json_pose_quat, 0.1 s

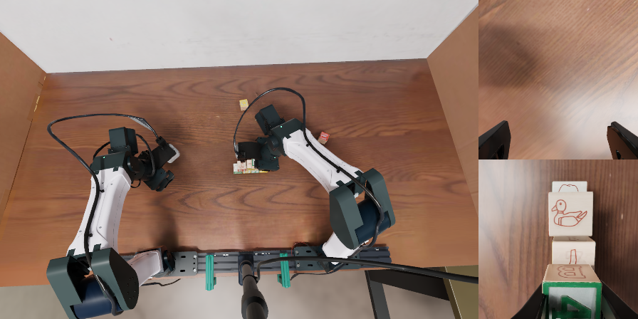R 305 -50 81, 0 32 -95, 100 -1 -1, 29. L 276 247 113, 24 -24 -94, -70 -71 0, 65. Camera 44 15 864, 33 -1 -94, -4 -100 -1
{"right": {"position": [0.305, -0.050, 0.081], "rotation": [0.117, -0.701, -0.694, -0.114], "gripper": 0.029}, "left": {"position": [0.276, 0.247, 0.113], "rotation": [0.068, 0.911, -0.375, 0.160], "gripper": 0.065}}

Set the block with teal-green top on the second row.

{"right": {"position": [0.307, -0.050, 0.081], "rotation": [0.115, -0.701, -0.695, -0.114], "gripper": 0.018}, "left": {"rotation": [0.068, 0.911, -0.374, 0.160], "gripper": 0.066}}
